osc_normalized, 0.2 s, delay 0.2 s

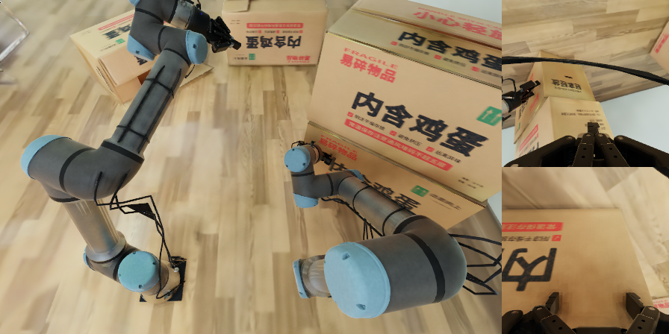R 443 -295 231, 59 -47 -66, 62 79 0, 88. L 619 23 591, 15 -79 -59, 96 -3 28, 0. Camera -182 -19 1060, 56 1 -83, -2 -100 -2

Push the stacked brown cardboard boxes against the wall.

[0.095, -0.032, 0.011, 0.000, 0.001, -0.050, -1.00, 0.000, 0.000, 0.000, 0.000, 0.000, 0.000, 1.00]
